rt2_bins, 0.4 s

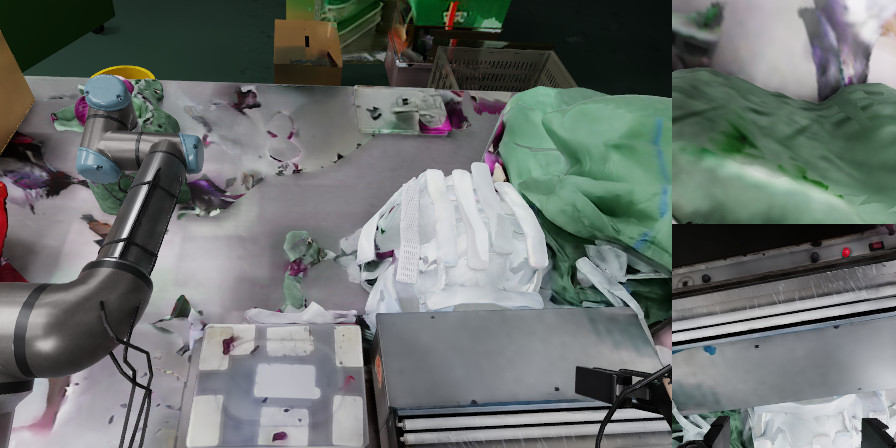R 372 -314 422, 48 -2 -88, 2 100 -1, 88. L 923 533 74, 29 17 -94, -50 87 0, 87. Camera 149 21 902, 64 1 -77, 11 -99 8

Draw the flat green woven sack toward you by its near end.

0 128 128 128 128 128 128 0 128 128 126 128 128 128 1
